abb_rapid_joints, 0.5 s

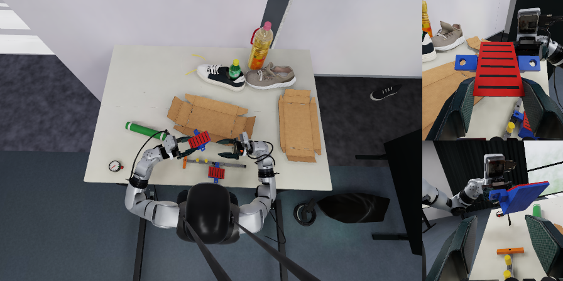R joints -33 -32 3 6 48 31 80, 264 -31 186, -10 98 19, 96 14 -22, 50. L joints -15 53 7 -24 -61 35 -44, 276 79 187, 42 -91 -6, -90 -42 13, 46. Camera 14 4 1000, 33 0 -95, 6 -100 2
T_ROB_R: MoveAbsJ [-33.3,-32.3,2.9,6.3,48.0,30.7,79.6], vmax, fine, tool0;
T_ROB_R: g_MoveTo 50.4;
T_ROB_L: MoveAbsJ [-15.2,53.3,6.9,-23.6,-61.3,35.0,-44.1], vmax, fine, tool0;
T_ROB_L: g_MoveTo 45.9;

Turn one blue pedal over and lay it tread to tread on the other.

T_ROB_R: MoveAbsJ [-35.6,-23.1,3.6,16.6,61.6,28.2,81.1], vmax, fine, tool0;
T_ROB_R: g_MoveTo 65.3;
T_ROB_L: MoveAbsJ [-9.3,36.5,9.5,-29.9,-65.9,25.2,-37.4], vmax, fine, tool0;
T_ROB_L: g_MoveTo 0.2;
